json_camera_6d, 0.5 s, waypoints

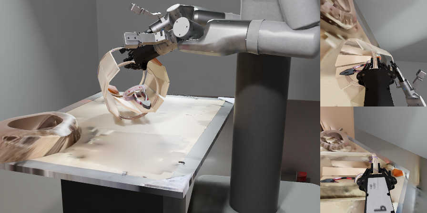R -147 -227 1468, -86 51 -5, -27 -37 89, 16. L -106 -145 1235, -75 30 58, -18 -95 26, 14. Camera 379, 0 -97 -24
{"right": {"position": [-0.147, -0.227, 1.468], "rotation": [-0.441, -0.777, -0.450, -0.267, -0.365, 0.892], "gripper": 0.016}, "left": {"position": [-0.106, -0.145, 1.235], "rotation": [-0.633, -0.091, -0.769, -0.180, -0.949, 0.260], "gripper": 0.014}}

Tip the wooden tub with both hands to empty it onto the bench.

{"right": {"position": [-0.217, -0.245, 1.451], "rotation": [-0.496, -0.677, -0.544, -0.378, -0.395, 0.837], "gripper": 0.000}, "left": {"position": [-0.146, -0.145, 1.233], "rotation": [-0.587, 0.060, -0.807, -0.327, -0.930, 0.169], "gripper": 0.000}}
